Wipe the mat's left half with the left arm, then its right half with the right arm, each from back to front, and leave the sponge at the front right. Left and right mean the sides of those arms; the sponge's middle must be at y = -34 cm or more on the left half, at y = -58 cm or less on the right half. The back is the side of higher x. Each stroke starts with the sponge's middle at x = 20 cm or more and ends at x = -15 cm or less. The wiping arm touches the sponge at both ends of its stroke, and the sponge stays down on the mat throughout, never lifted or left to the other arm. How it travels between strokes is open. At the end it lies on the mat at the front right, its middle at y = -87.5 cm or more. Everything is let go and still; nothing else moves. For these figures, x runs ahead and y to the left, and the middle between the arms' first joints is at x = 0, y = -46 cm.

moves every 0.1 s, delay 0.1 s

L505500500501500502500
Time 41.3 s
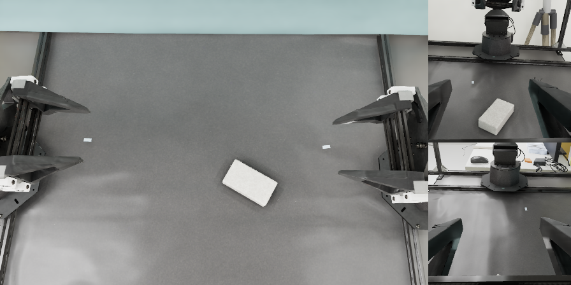C574 R542603277400504501501498600065 L458600282600498500500495400065

L509500500502500504500
L521498499503501509500
L531494498505501511500
L537495499506501514500
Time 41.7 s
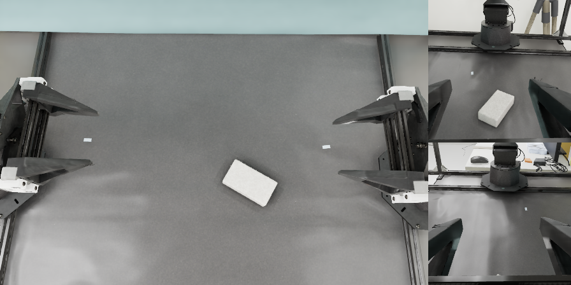C574 R542603277400504501501498600065 L463602281600509499499498400065

L539496500507501515500
L540498500507501515500
L540499500506502514500
L539502500506502514500
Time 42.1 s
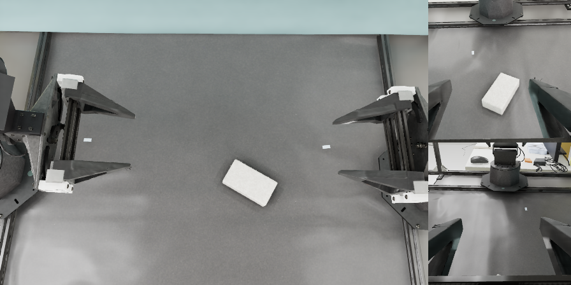C574 R542603277400504501501498600065 L477605280595530499497504400065

L539502500506503514500
L538504500506503514500
L537505500505503514500
L536507499505504513500
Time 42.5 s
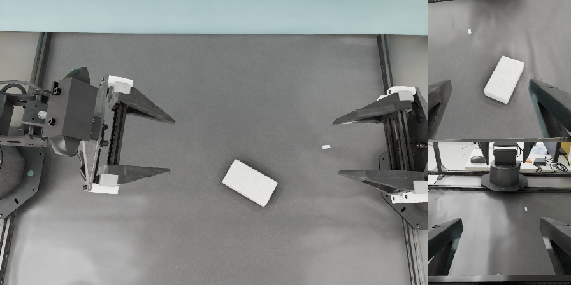C574 R542603277400504501501498600065 L490610279587550497491510401065

L535507499505505513500
L534509499504505512500
L532510498504506512500
L531512498503506512500
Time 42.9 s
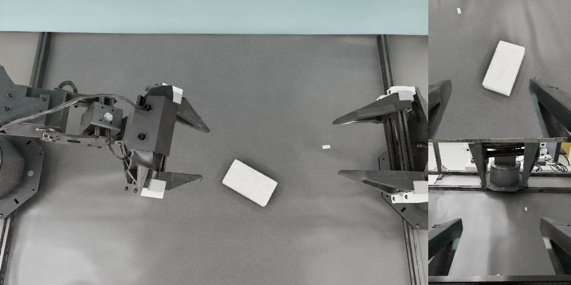C574 R542603277400504501501498600065 L501619278575566495482513403065

L530513497503507512500
L528514497502507512500
L527514496501508511500
L525515497501508511500
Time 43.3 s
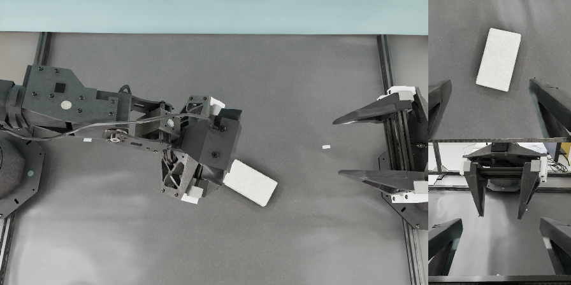C574 R542603277400503501501498600065 L510630276560580491470511405065

L523515496501508511500
L521516497500507510500
L519518497500507509500
L517518497500507508500
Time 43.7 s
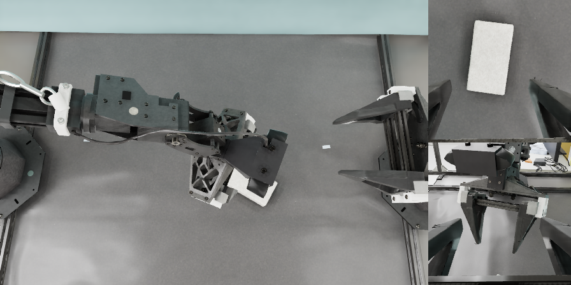C574 R542603277400503501501498600065 L517642275543589487460506409065

L515518498500507508500
L511504499500505504500
L509501500500504502500
L510500500500504500500
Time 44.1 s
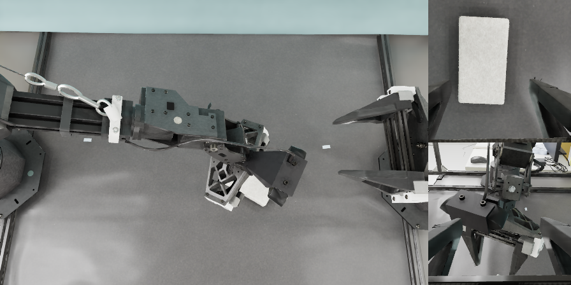C574 R542603277400503501501498600065 L519653274531594485453501412065

L509502500500503501500
L508496501
L508493501500502497500
L507492500500502496500
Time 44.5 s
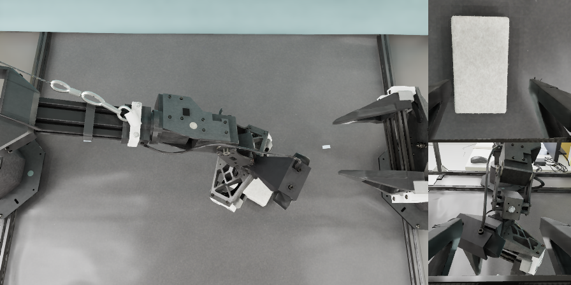C574 R542603277400503501501498600065 L520659274526595484451499413065

L507490502500501496500
L507490502499500496500
L506490501499500496500
L506490501500500496500
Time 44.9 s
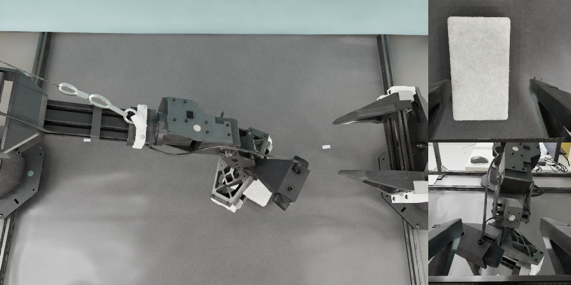C574 R542603277400503501501498600065 L520662274526595483451498413065

L505491501500501496500
L504490501500501496500
L504487501500501496500
L503486501500500497500
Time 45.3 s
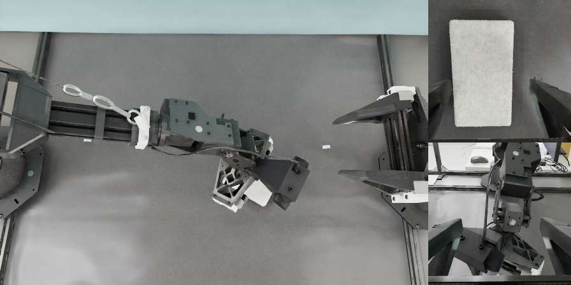C574 R542603277400504501501498600065 L521663274527595484450499413065

L502485501
L503485500
L503485500
L503485500
L503486501
L503487501
L503489501
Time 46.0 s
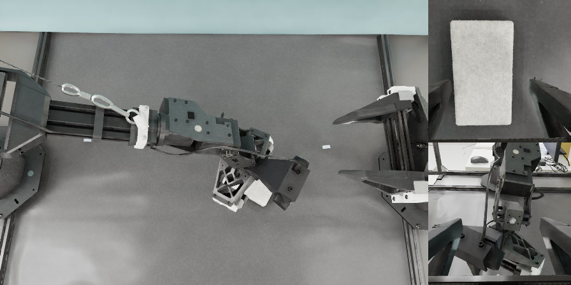C574 R542603277400504501501498600065 L521662274528595484450500413065

L502494500
L501498500
hold
hold
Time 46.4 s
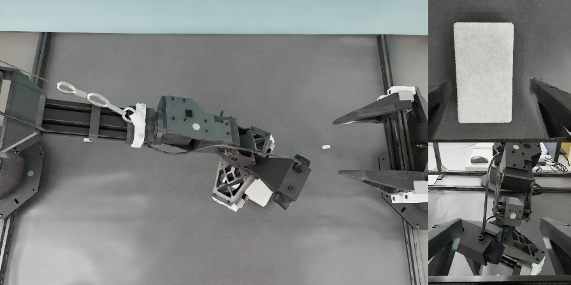C574 R542603277400504501501498600065 L521661274529594484450500413065

hold
L501503502
L502507502
L502510504
L502514504
L500520503
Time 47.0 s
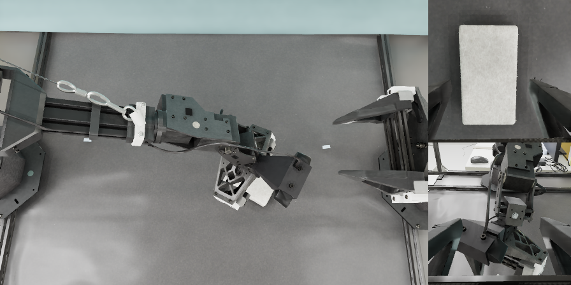C574 R542603277400504501501498600065 L523660275531594484450501413065

L499526501
L497529500
L495529500500501503500
L494528500500501504500
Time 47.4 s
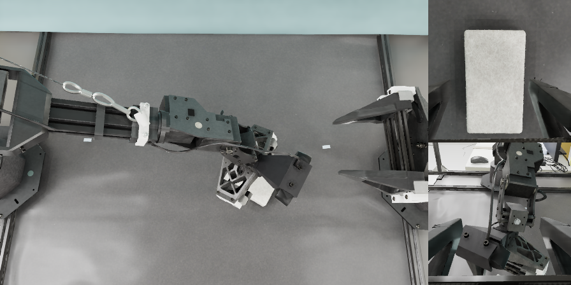C574 R542603277400504501501498600065 L524664275533593483450502413065

L494526500500500504500
L494527500500500504500
L494526499500500504500
L493524499500500504500
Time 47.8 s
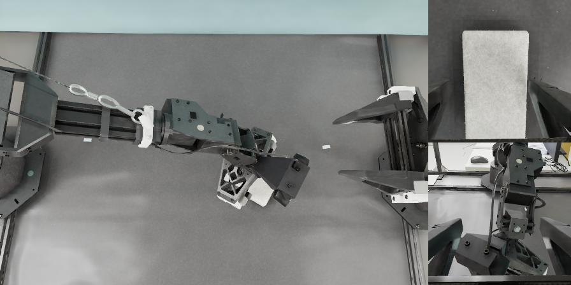C574 R542603277400504501501498600065 L524667275533593484450502413065

L493523499500501504500
L494522499500501504500
L493521499500500504500
L494519499500500504500
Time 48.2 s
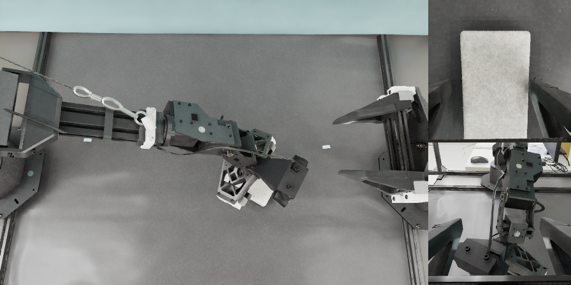C574 R542603277400504501501498600065 L524668275532593483450502413065

L494517499500500504500
L493517499500500504500
L494516500500500504500
L493516499500500504500
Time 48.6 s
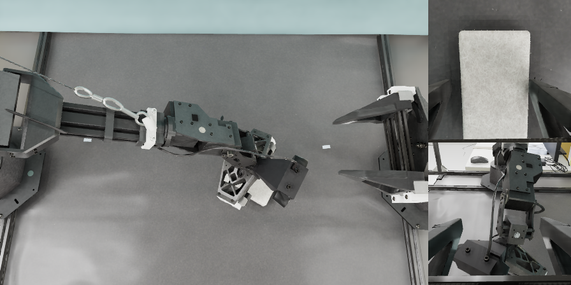C574 R542603277400504501501498600065 L524670275532593483450502413065

L494513499500500503500
L496509500
L498505499
L499502500
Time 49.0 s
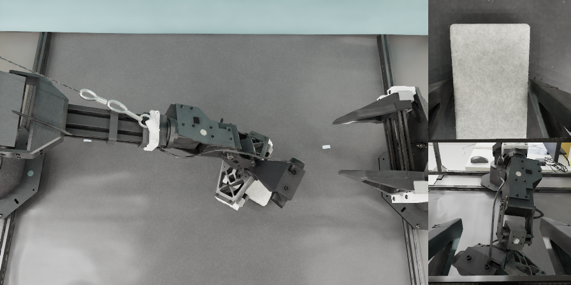C574 R542603277400504501501498600065 L523673275529594483450500413065

hold
hold
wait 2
L500500500500500500470
L500500499500501500470
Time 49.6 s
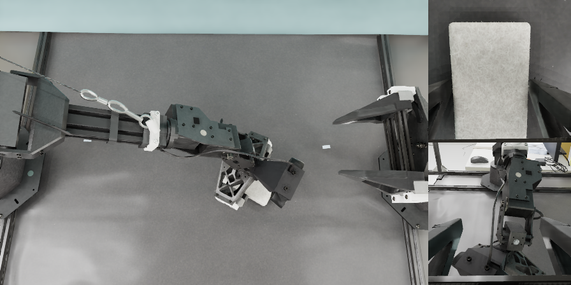C574 R542603277400504501501498600065 L523673275529594484450500413053

L498500502500500500483
L495500505500499500489
L488499512500497500489
L482497520500496500488
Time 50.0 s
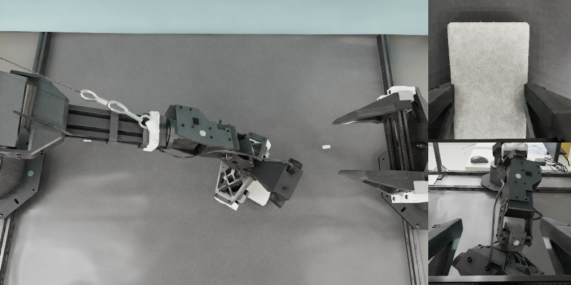C574 R542603277400504501501498600065 L521674276530594484451500413048

L476497529500494500490
L472498535500493500490
L470498538500493500490
L470498538500493500490
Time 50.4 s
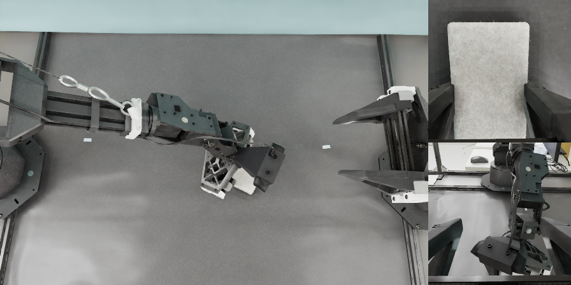C574 R542603277400504501501498600065 L513674284531594485457500410048

L470498538500492500490
L469499537501492500490
L469499537501492500490
L468500537501493500490
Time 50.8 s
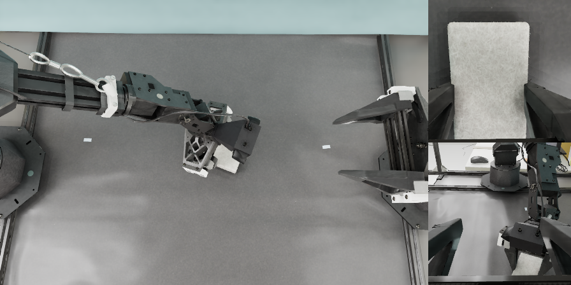C574 R542603277400504501501498600065 L503673295532594488465500406048

L468500537500493501490
L467502537500493501490
L468501536500492501490
L467502535500492501490
